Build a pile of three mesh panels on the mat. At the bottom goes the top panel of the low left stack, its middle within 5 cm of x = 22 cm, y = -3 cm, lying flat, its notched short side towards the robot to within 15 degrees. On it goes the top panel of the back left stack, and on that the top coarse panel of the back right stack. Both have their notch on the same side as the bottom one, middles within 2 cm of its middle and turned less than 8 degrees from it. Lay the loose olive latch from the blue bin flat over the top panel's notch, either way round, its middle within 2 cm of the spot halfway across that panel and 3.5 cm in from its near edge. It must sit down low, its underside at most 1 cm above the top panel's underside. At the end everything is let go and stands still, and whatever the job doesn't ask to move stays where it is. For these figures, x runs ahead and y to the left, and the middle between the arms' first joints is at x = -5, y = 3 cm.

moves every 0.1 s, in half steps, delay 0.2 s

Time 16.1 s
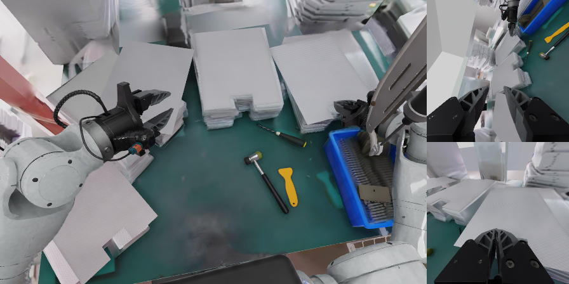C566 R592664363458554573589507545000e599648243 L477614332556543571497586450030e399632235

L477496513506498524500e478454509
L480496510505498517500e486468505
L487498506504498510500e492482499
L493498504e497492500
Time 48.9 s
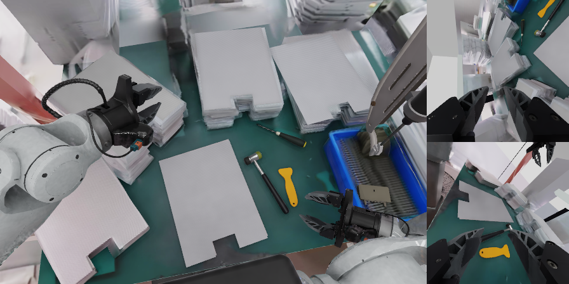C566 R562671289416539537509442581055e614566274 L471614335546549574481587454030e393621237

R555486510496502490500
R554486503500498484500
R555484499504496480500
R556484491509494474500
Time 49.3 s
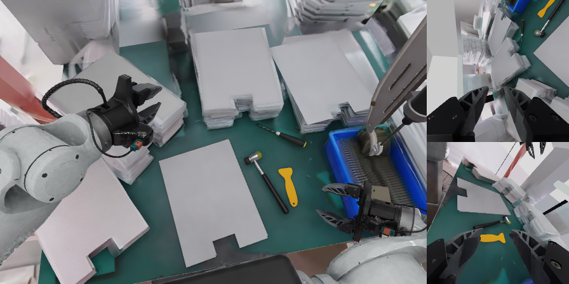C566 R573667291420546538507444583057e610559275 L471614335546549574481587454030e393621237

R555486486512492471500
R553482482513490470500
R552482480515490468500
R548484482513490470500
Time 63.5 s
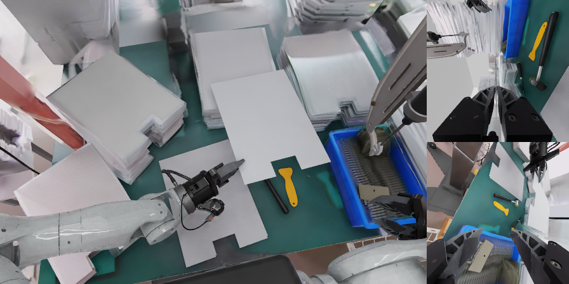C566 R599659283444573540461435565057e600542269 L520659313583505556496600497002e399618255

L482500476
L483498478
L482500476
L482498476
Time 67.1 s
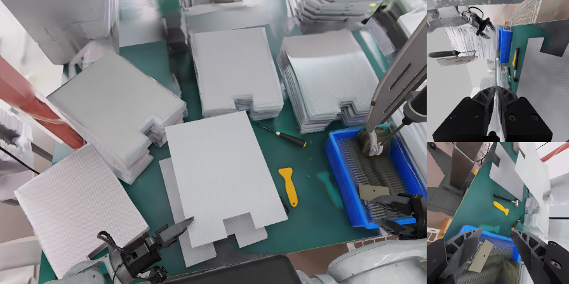C566 R599659283444573540461435565057e600542269 L488660276582508556493600497002e386599210

L483514475
L487510482
L492516485497500505499
L494526487495498510499
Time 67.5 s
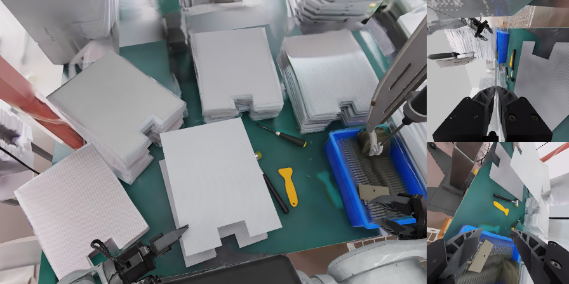C566 R599659283444573540461435565057e600542269 L484663272582510556490599496002e387597206

L495528486495498510499
L497526484498500510499
L495524486498500510499
L495524488497498508499
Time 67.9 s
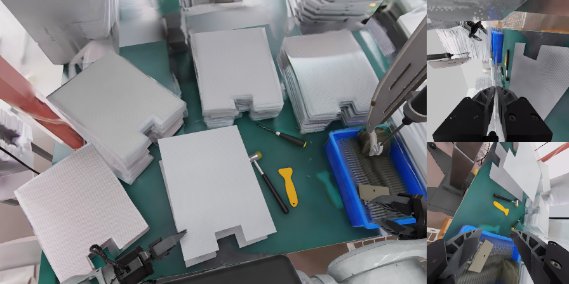C566 R599659283444573540461435565057e600542269 L483668269581517557483598495002e387596205

L496522490497498505499
L498516491498500504499
L499516493498500504499
L498516494497500505499
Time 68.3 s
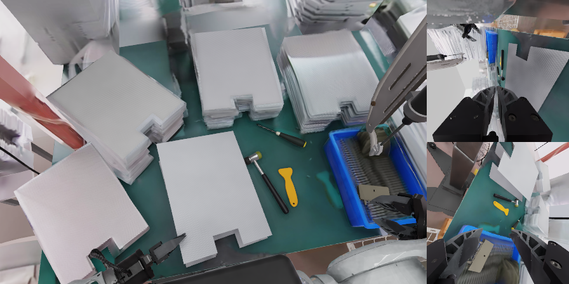C566 R599659283444573540461435565057e600542269 L483671268579521557479598493002e387596205

L499516493
L500514494498500504499
L500514494
L500512494498500504499
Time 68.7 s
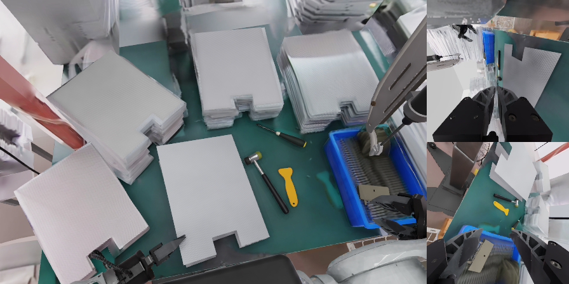C566 R599659283444573540461435565057e600542269 L482674267578524557476597492002e387597206

L499512496
L500510494
L500510494499500501499
L499510496
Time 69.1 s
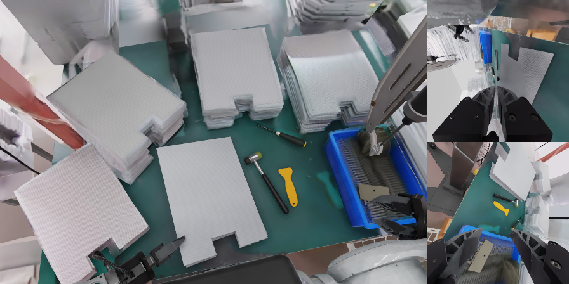C566 R599659283444573540461435565057e600542269 L482676267578526557474596492002e387597206

L499508496499500501499
L499508496
L500506497499500501499
L500506497
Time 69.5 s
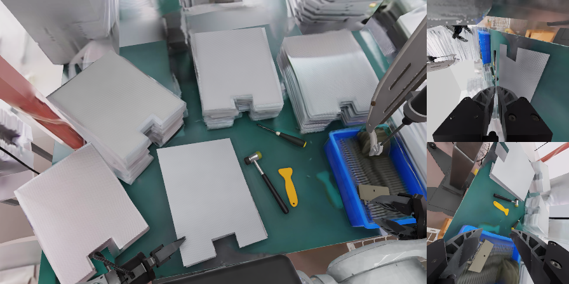C566 R599659283444573540461435565057e600542269 L482677267577527557473596491002e387598207

L501506499
L501508499
L499508499
L499508499
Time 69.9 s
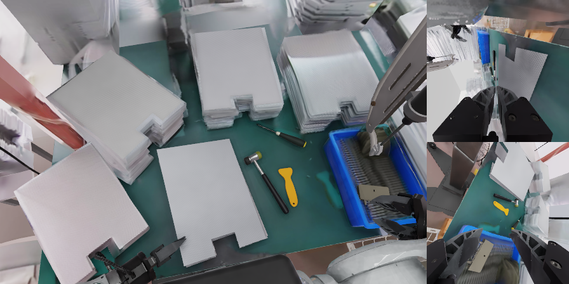C566 R599659283444573540461435565057e600542269 L482678267577527557472596491002e387598208

L500508497
L501506499
L500506500
L499506499
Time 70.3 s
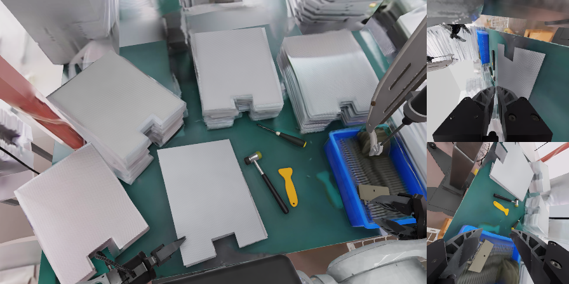C566 R599659283444573540461435565057e600542269 L482679267577527557473596491002e386599210

L500504497
hold
hold
hold
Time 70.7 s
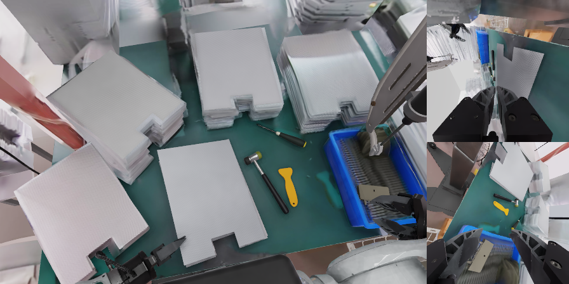C566 R599659283444573540461435565057e600542269 L482680267577527557472596491002e386599210

L497510497491500508514
L496520498482498516511
L498516504481498517515
L500514506482498516509
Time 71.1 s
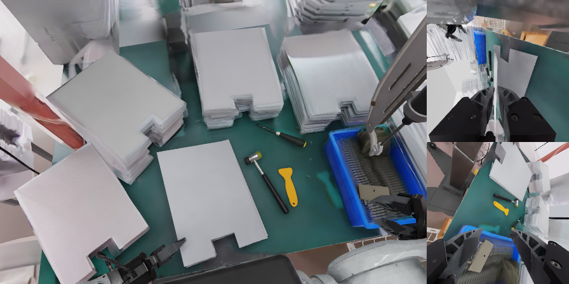C566 R599659283444573540461435565057e600542269 L481683266575537555466593484012e387598209

L498518507483498517510
L500520506482498516506
L500520506485498513500
L500520503487500512500
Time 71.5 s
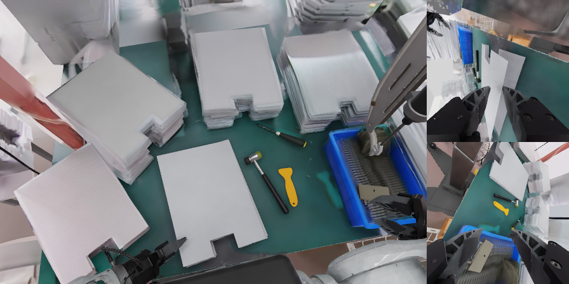C566 R599659283444573540461435565057e600542269 L480690266567556549454583468026e387597207

L490510501492500509500
L483498499
L478496496
L475496496
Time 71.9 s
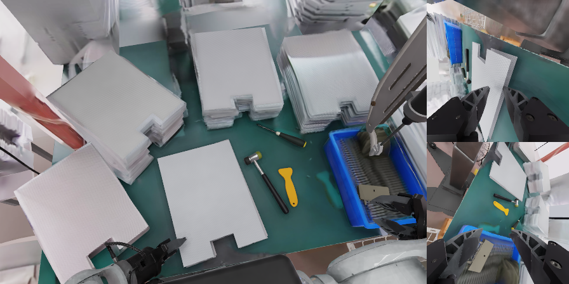C566 R599659283444573540461435565057e600542269 L478692265564562546450579464026e387596206

L477488499504500496500
L483476502506498492500
L486476502506498492500
L491476502508498491500
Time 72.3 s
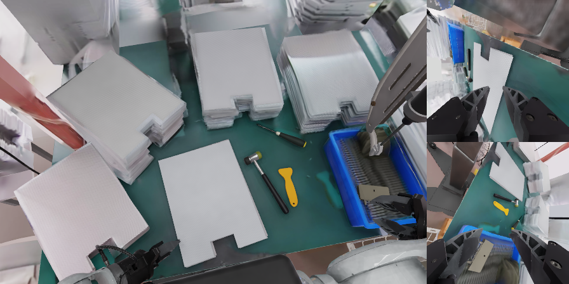C566 R599659283444573540461435565057e600542269 L475688264567557548454582466026e389593199

L494474500508498491500
L496474498508500491500
L497472500509500489500
L494478500508498491500
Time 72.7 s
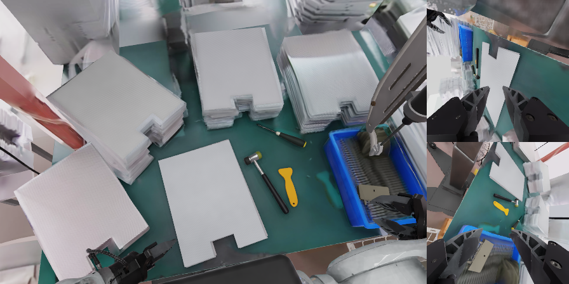C566 R599659283444573540461435565057e600542269 L474682265570549552461587471026e390590195

L495478497506498492505
L497476497508500491505
L497472500509500489500
L496474498508498491500
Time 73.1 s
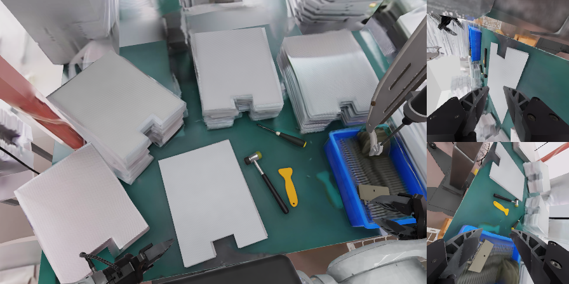C566 R599659283444573540461435565057e600542269 L474677265573541555467591476030e391589192

L496478498506498492500
L496490498
hold
hold
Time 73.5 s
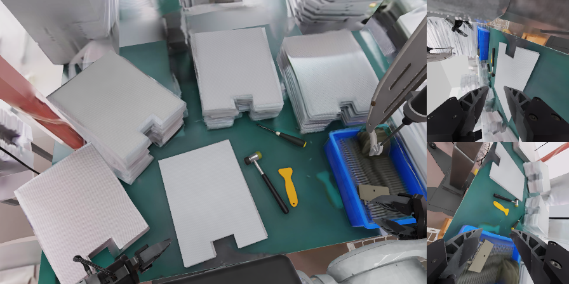C566 R599659283444573540461435565057e600542269 L473673265575534557473594480030e392588190

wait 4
R501502501e500500500
R508508506499502496500e501500499
R516516512499502490500e502500496
R523522520499504487500e503500495
R532526527498506483500e503500495
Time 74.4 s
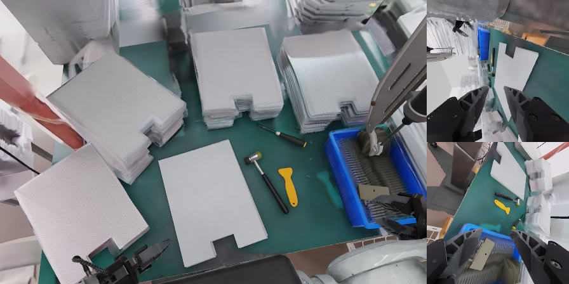C566 R602662285449576540459438567057e600542269 L473673265575534557473594479030e392588190

R539530532498506480500e505502493
R546532537497508479500e506502492
R550532541496512477500e508502491
R553528544496514477500e506502489
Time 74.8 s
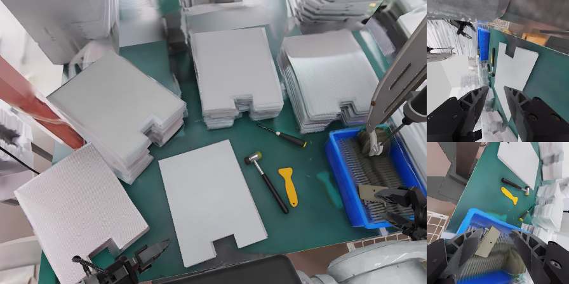C566 R610668290462583540455446571057e601542268 L473673265575534557473594479030e392588190

R554526543494516478500e506502489
R554522540491520478500e506502489
R552518537490522480500e506500489
R543514534488524484500e508502488
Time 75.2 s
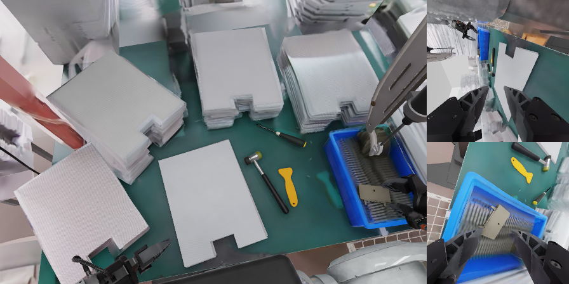C566 R623674297483591538456459580057e602542266 L473673265575534557473594479030e392588190

R537510529488526487500e508502488
R527504524486526491500e508502488
R517502517483526493500e508502488
R506498513483526496500e508502488
